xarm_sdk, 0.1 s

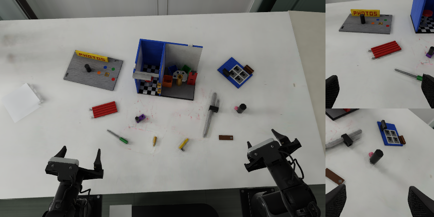R 187 -283 158, 80 5 -59, 36 -84 42, 75. L 167 279 141, 88 -7 -46, -11 -99 -6, 100. Camera 4 38 957, 35 -2 -94, -3 -100 1
right.set_servo_cartesian([186.6, -283.2, 158.2, 145.0, -43.5, 48.7])
right.set_gripper_position(638)
left.set_servo_cartesian([167.0, 279.4, 141.1, -173.1, -62.3, -12.6])
left.set_gripper_position(850)

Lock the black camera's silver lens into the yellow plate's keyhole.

right.set_servo_cartesian([196.3, -283.7, 160.4, 141.6, -32.4, 57.3])
right.set_gripper_position(571)
